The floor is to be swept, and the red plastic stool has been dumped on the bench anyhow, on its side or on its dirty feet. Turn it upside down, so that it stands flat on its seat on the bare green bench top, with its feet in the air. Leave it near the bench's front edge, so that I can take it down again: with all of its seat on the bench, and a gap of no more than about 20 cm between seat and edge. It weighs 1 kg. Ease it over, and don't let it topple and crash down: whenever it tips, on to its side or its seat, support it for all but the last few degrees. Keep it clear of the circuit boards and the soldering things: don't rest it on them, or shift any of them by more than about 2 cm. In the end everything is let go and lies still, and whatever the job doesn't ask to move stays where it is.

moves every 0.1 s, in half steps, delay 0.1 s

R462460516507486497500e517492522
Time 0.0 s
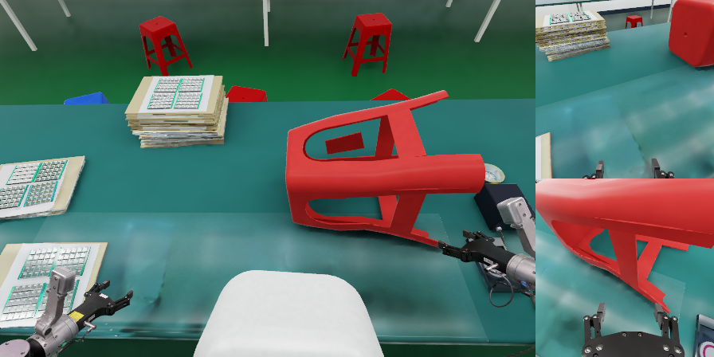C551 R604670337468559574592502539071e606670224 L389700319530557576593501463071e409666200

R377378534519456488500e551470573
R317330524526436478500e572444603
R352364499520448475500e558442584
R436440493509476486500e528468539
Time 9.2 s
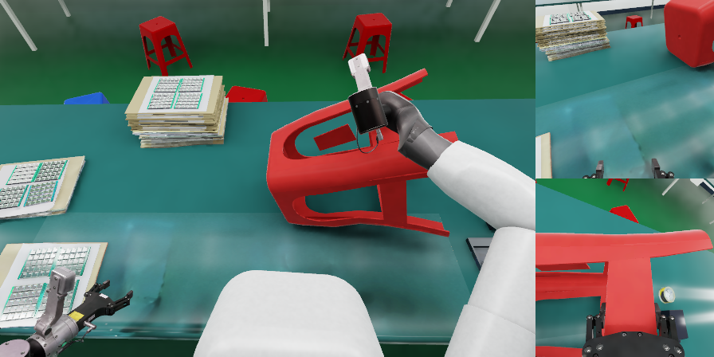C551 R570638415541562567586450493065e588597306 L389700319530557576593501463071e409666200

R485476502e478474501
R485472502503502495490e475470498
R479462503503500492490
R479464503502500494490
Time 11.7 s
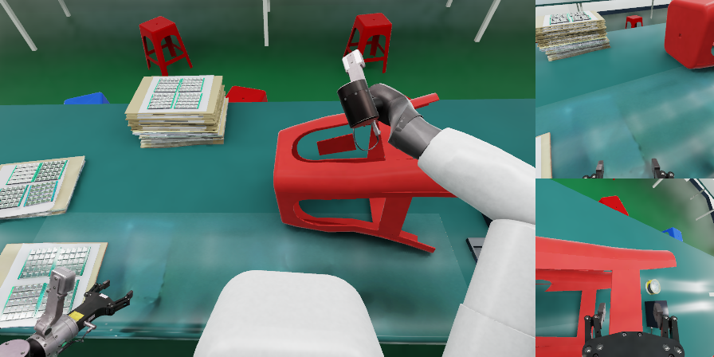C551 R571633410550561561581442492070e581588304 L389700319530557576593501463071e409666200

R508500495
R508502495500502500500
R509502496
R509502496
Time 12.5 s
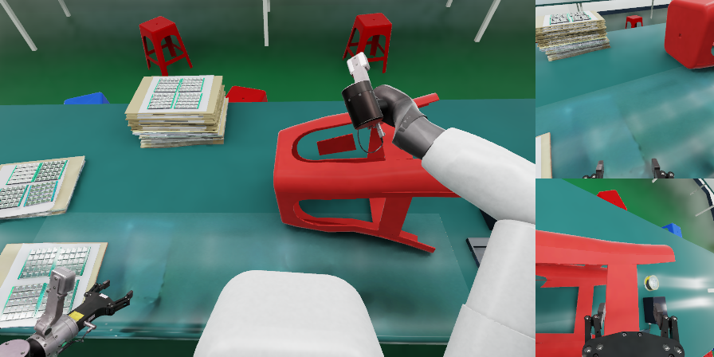C551 R574635409551562559581441492070e581587303 L389700319530557576593501463071e409666200

R505502496
R507502497
R509502496500502500500
R509500496
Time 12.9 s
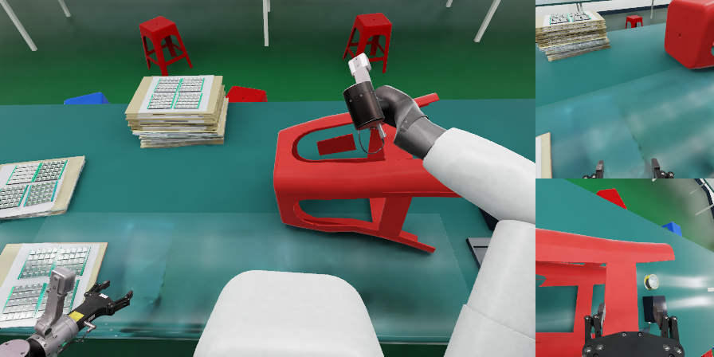C551 R574635408552562559581441492070e581586303 L389700319530557576593501463071e409666200

R506498499
hold
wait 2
R503510495
R503522492
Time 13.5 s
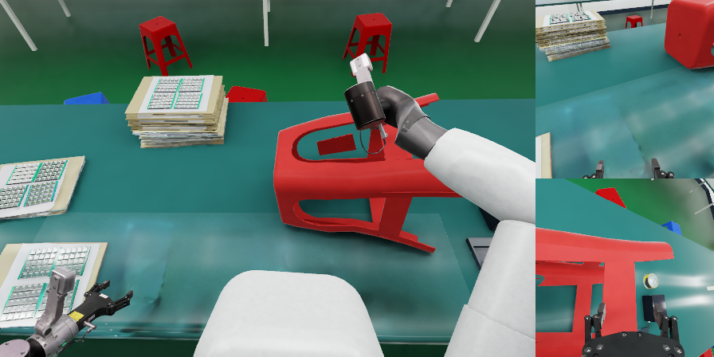C551 R575635408552562559581441491070e582586302 L389700319530557576593501463071e409666200

R502530489
R500532488
R501530487
R503530488
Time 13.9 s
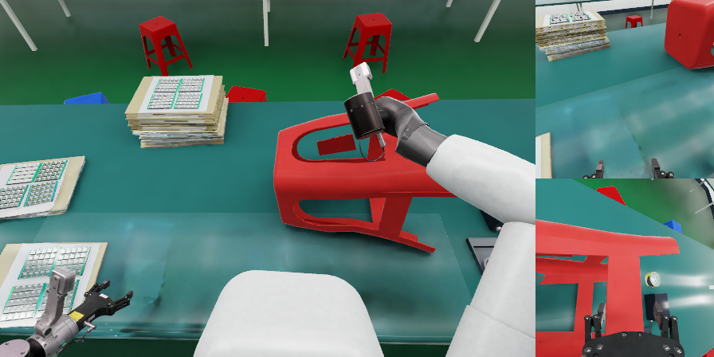C551 R575640406552562559581442491070e584587302 L389700319530557576593501463071e409666200

R503526492
R508522503
R513520513
R516522515
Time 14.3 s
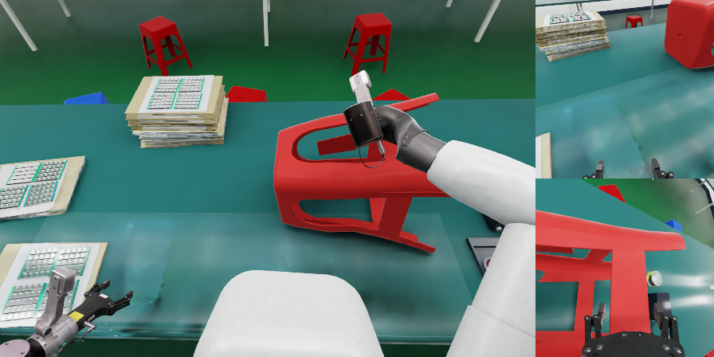C551 R576645405552562559580441491070e585588302 L389700319530557576593501463071e409666200

R511516509
R514512509
R518508509e511520505
R517508506e511518505
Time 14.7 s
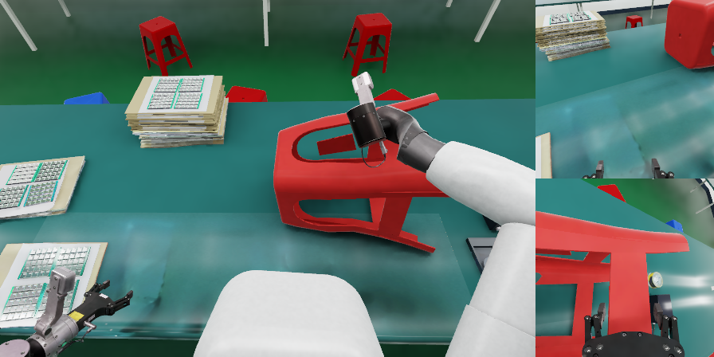C551 R579647408552562559580441491070e586590303 L389700319530557576593501463071e409666200

R507514504500500512500
R501516506501500522500
R506514506502502523500
R504510505502500515500
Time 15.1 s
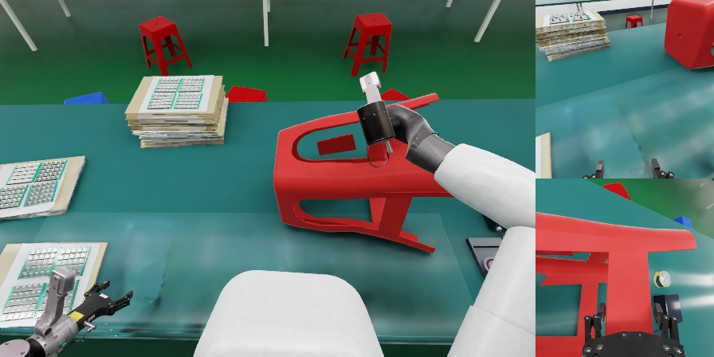C551 R581649409546566559585449491070e589593303 L389700319530557576593501463071e409666200

R501510506502500515500e524524496
R500510504501500517500e525530497
R502514504501500517500
R502512504502500515500
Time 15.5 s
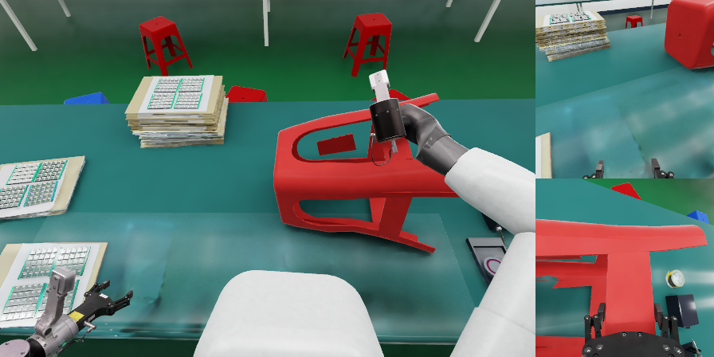C551 R581651410538571560591459490070e594597302 L389700319530557576593501463071e409666200

R502510504500500514500
R501506503501500510500
Re509516501
Re506514502
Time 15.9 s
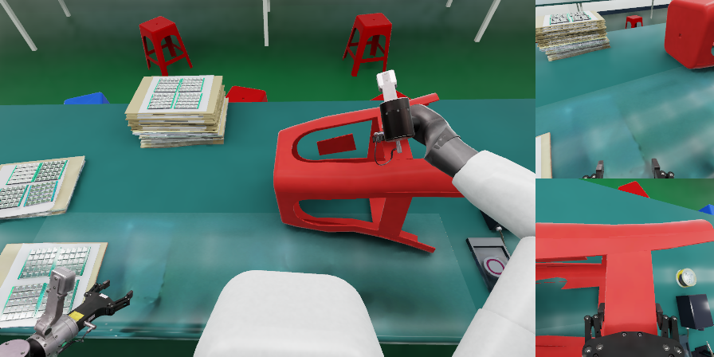C551 R582653410533573560594466490070e596599301 L389700319530557576593501463071e409666200

R497504498499500502460
R498502499500500500460
R498502499500500500460
R498502499500500500460
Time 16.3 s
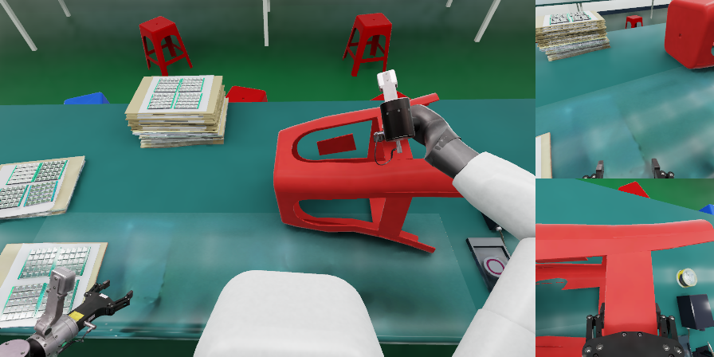C551 R582653410533573560594467490065e597600301 L389700319530557576593501463071e409666200

R500502500500500500460
R498490499499500494490
R497478501498500489490
R499474502499500490490
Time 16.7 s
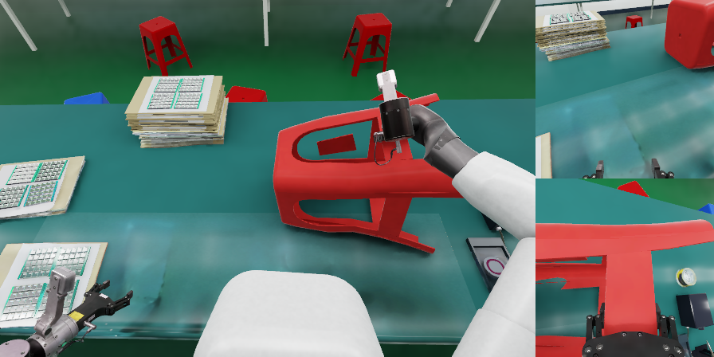C551 R581652410534573559593465490065e596600301 L389700319530557576593501463071e409666200

R502478504502500494490
R505484503
R505486503
R505488503
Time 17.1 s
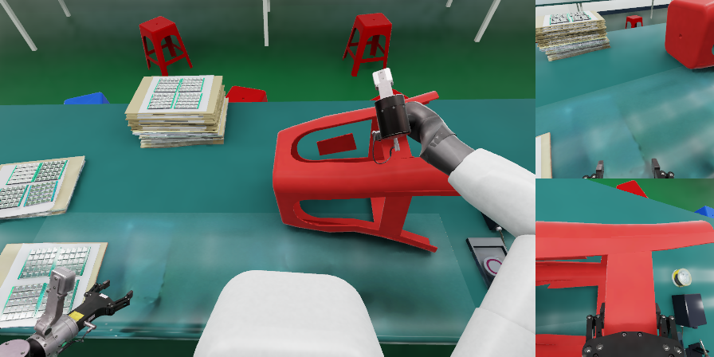C551 R581651410535573559592462491065e595599302 L389700319530557576593501463071e409666200

R505488503
R505488503
R505488503
R502492504
R501494503
R501496503
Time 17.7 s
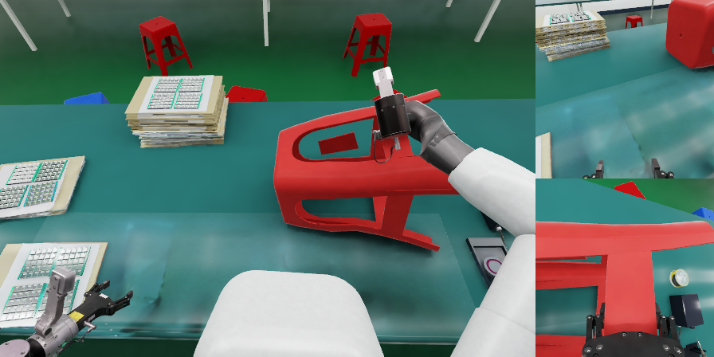C551 R581650410537572559592461490065e595598302 L389700319530557576593501463071e409666200

hold
hold
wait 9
R498486499499500494490
R497474501499500490490
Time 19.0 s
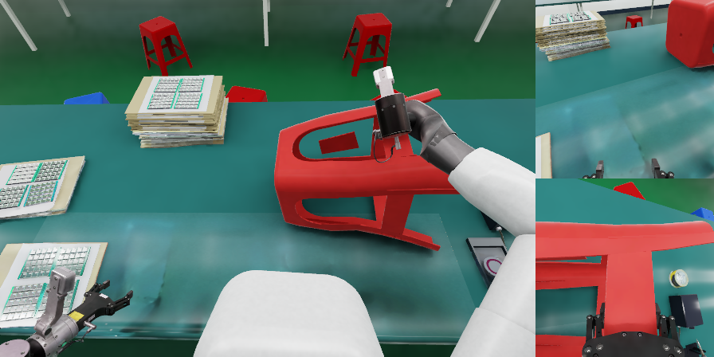C551 R581649410537572559592461490065e594598302 L389700319530557576593501463071e409666200

R499468502500500486490
R503480499499500490490
R504482498498500489490
R503476499497500486490
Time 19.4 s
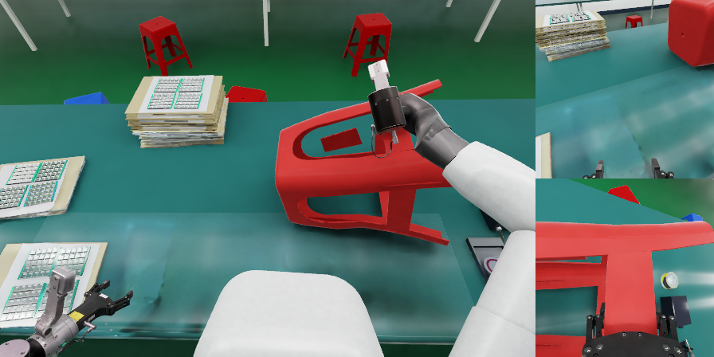C551 R580644410541569559589455491065e592596303 L389700319530557576593501463071e409666200

R503470499499500483490
R503482499499502490490
R503484499498502489490
R503478499498500485490
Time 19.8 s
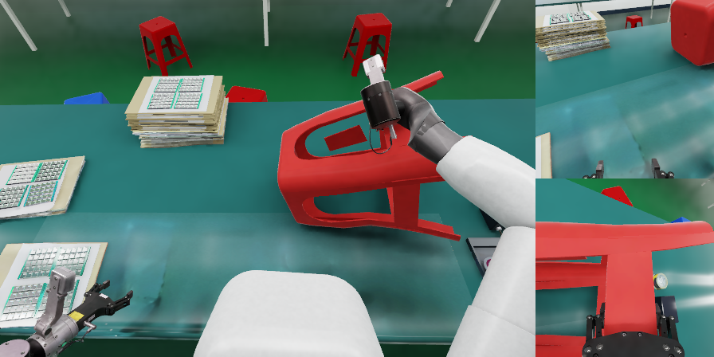C551 R580639410547567558585448491065e588593304 L389700319530557576593501463071e409666200

R506472499499500483490e472472499
R506472499497500482490e468468499
R504468500498500480490
R507476500499502483490
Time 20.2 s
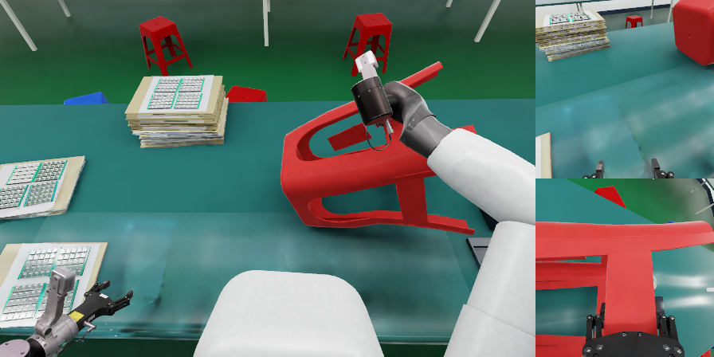C551 R579634410553562558580440493065e583589304 L389700319530557576593501463071e409666200

R507476500498502485490
R506472499498502485490e469478500
R506468499499502483490e466474498
R507476500499502487490
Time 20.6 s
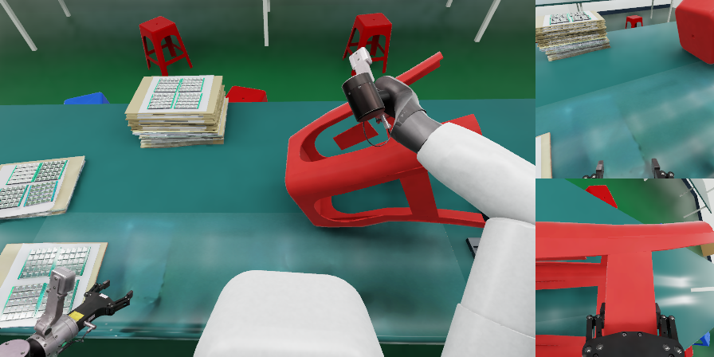C551 R578630410558558557574433493065e578586304 L389700319530557576593501463071e409666200

R510476499499502487490
R508474498499500487490
R507466500500500486490
R509464501500502486490
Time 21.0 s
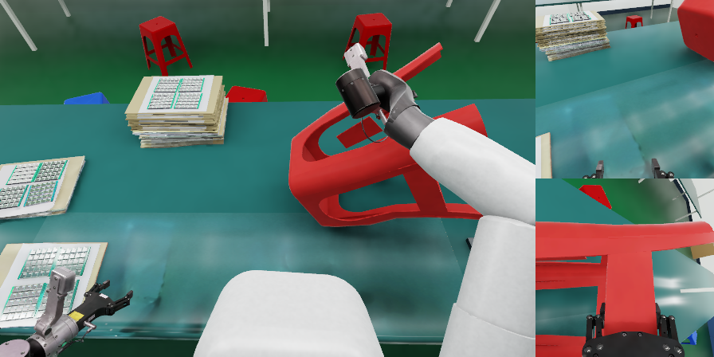C551 R578625410561555557569428494065e574584304 L389700319530557576593501463071e409666200

R510476499500502488490
R512488500500502493490
R513494499e492494497
R512496500e492494497
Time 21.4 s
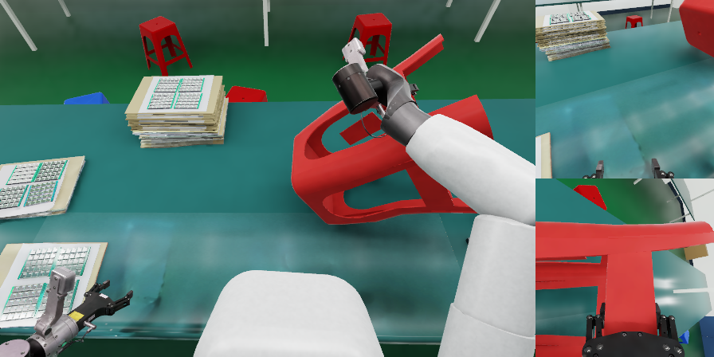C551 R577621411563553557567426494065e572583304 L389700319530557576593501463071e409666200

R510496499
R510496499
R510498499
R506500499
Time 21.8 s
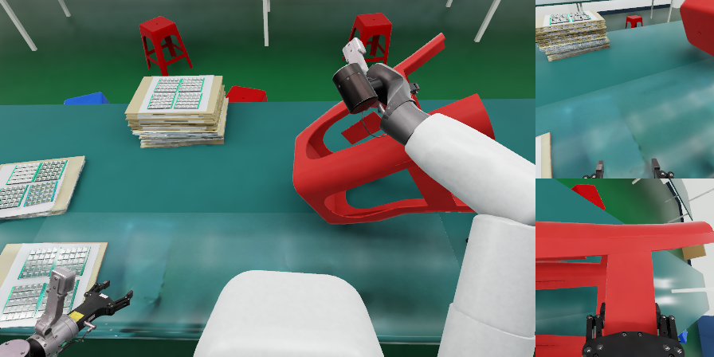C551 R578621411564552556566425494065e572582304 L389700319530557576593501463071e409666200

R503500499
hold
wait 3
R496500500
R490498501501498498490
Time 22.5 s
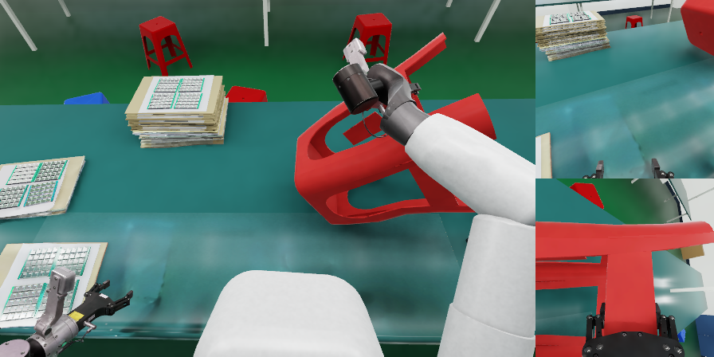C551 R579621411565552556565424494065e572582304 L389700319530557576593501463071e409666200

R487496501499494497490
R485496502500492496490
R482500503501490498490
R482500503500488500490
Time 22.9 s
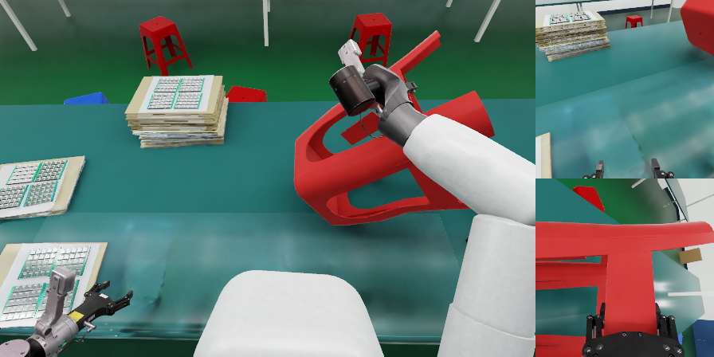C551 R576620411564550559564423497065e572582303 L389700319530557576593501463071e409666200

R482498503500486500490
R480496502499484497490
R477498502499482497490
R477498502500480500490
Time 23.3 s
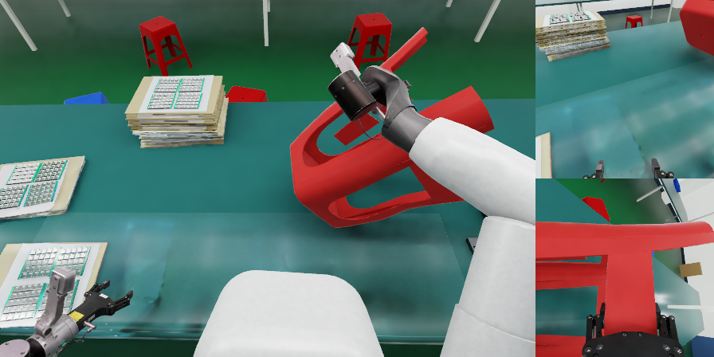C551 R572620412558549565562422504065e575581302 L389700319530557576593501463071e409666200

R475500503500478500490e517484480
R475498503501476498490e515480476
R476494501502476497490
R480494502501476498490
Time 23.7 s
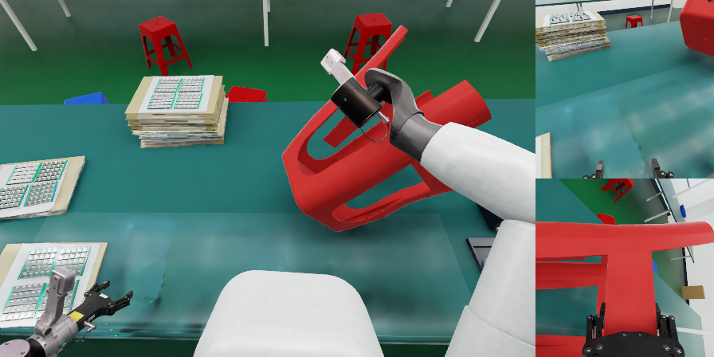C551 R566620413547548574560421514065e579579299 L389700319530557576593501463071e409666200

R475498503500472500490
R470498502502470501490
R470496502502470501490
R473500502500472500490
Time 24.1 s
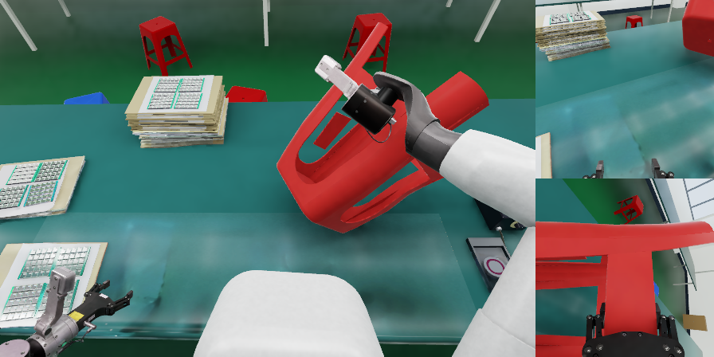C551 R561620414531548582555420526065e584578295 L389700319530557576593501463071e409666200

R486500500500484500490
R484498499502482501490
R476496501502472501490
R481496500501482503490
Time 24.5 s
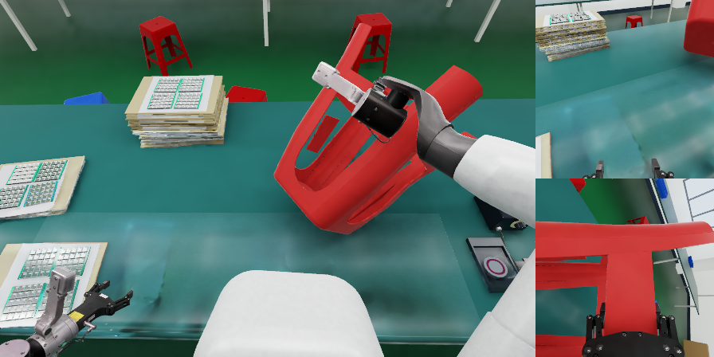C551 R556620414517547586549420534065e588578292 L389700319530557576593501463071e409666200

R484498499502482501490e528520497
R475498503501472498490e535524496
R477502499500480504490
R473502497500480504490
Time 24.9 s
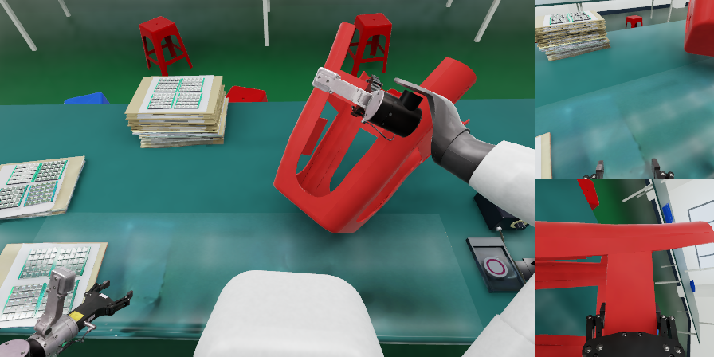C551 R552619414503547588542419541065e593580290 L389700319530557576593501463071e409666200

R468496501502472501490
R478496501502480501490
R486496500502480501490e523522501
R477494502502472501490e526528500
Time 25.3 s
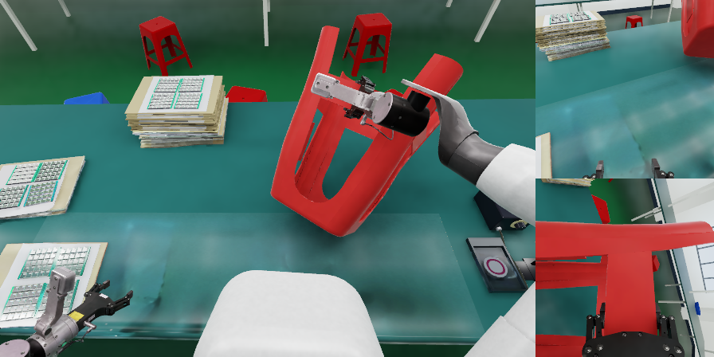C551 R547620414489547588534419548064e595581289 L389700319530557576593501463071e409666200

R478496501501480506490
R475496498502480504490
R472494499504472500490
R481496500502480501490
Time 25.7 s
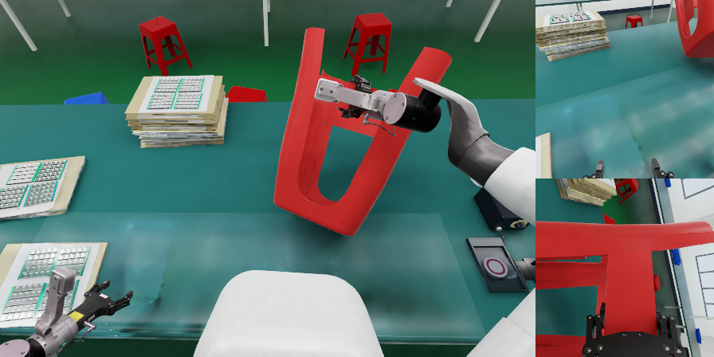C551 R542619414474546585525418552065e599585289 L389700319530557576593501463071e409666200

R487498501501482503490
R476498501502474501490e510524511
R481498500501482503490e510522511
R481496500502482504490
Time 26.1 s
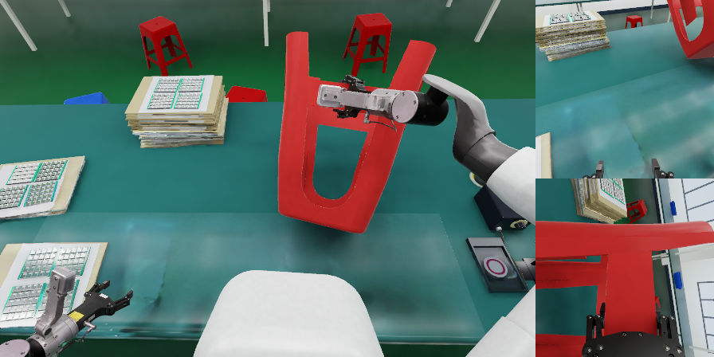C551 R538619414461546580515418555064e600587290 L389700319530557576593501463071e409666200

R471494498505472503490
R478492501502480504490
R480496502501482503490
R471496498502474504490
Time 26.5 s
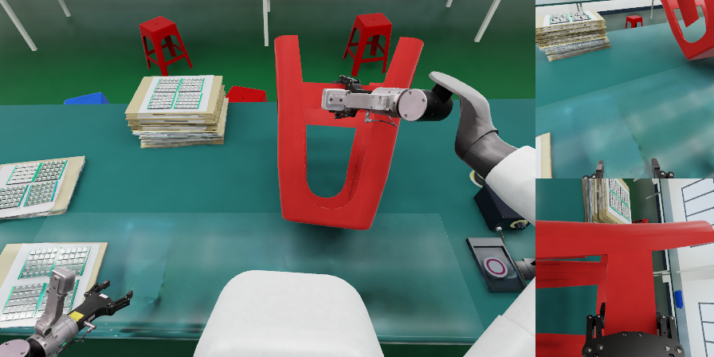C551 R535620414449545574507417555065e600590292 L389700319530557576593501463071e409666200

R462494497504470505490
R466496498505470503490
R469498500505472503490
R469498500502474504490
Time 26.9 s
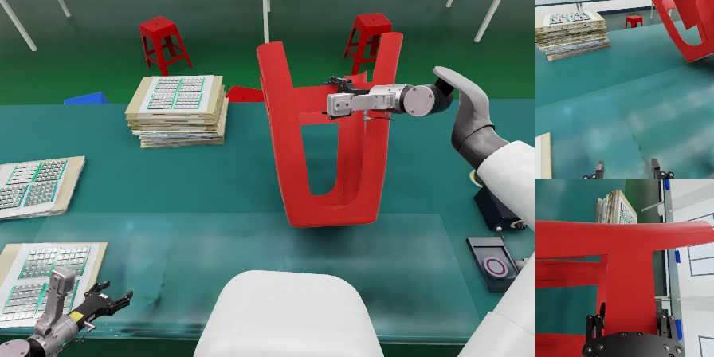C551 R529620413435543562495415553065e597593297 L389700319530557576593501463071e409666200

R469498500501476506490
R468496499503476507490
R471494498503478507490
R472496499503480507490
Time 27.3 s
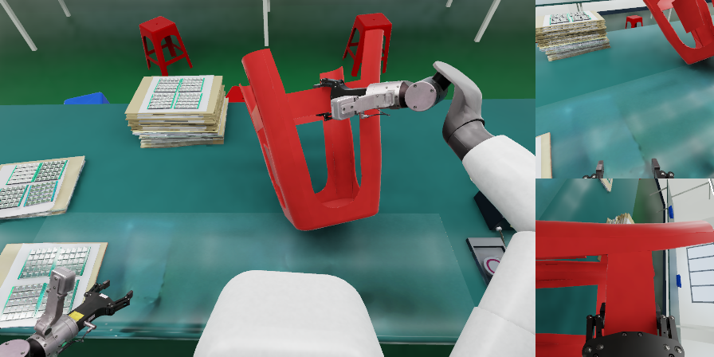C551 R523621413425542550486415550065e592596303 L389700319530557576593501463071e409666200

R472494499503482507490
R472494499503484507490
R473494497501484506490
R475496498501486506490
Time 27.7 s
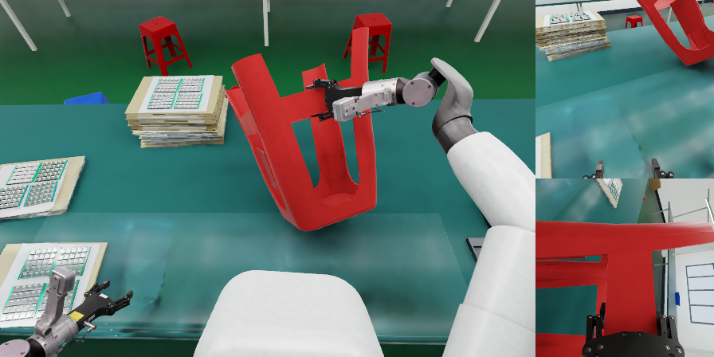C551 R519622412418541541480414546064e586600308 L389700319530557576593501463071e409666200

R477498499501490506490
R478498498500492507490
R482498491500494507490
R485500486501494506490
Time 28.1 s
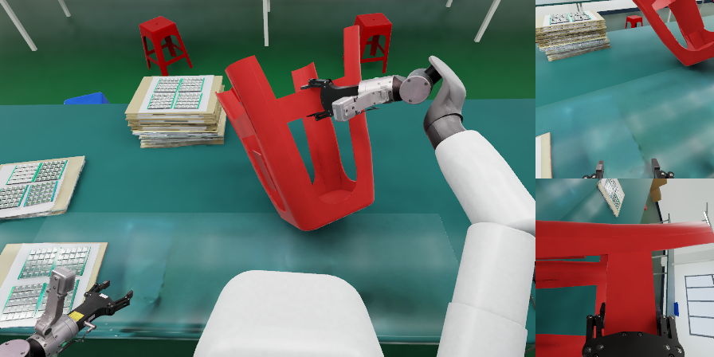C551 R516622412416539536478413544064e582603310 L389700319530557576593501463071e409666200

R496500476501496506490
R506502471501498506490
R510504469501498506490
R510504469502498504490
